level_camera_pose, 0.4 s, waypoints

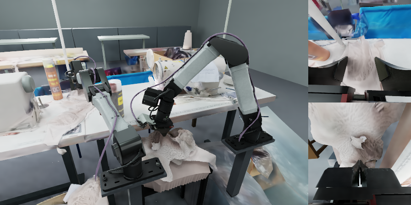R 44 505 654, -23 97 5, -37 -13 92, 0. L -447 411 1019, -29 38 88, 95 0 32, 86. Camera 480, 0 46 89, 100 0 0
R511626413477597505463487592000 L388603505471538588595500532086

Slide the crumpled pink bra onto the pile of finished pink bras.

R512632413479598505462487592000 L388608505472536589595499530087
